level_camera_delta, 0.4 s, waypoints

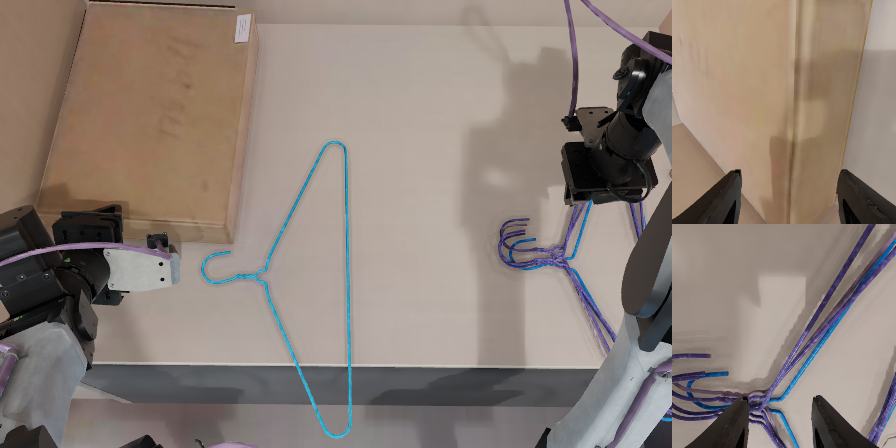R 332 759 351, -1 100 -4, 100 1 6, 32. L -271 726 289, 5 67 74, -4 74 -67, 49. Camera 836, 0 93 38, 100 0 0

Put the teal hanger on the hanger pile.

R335502474503506498501 L500500500500500500501
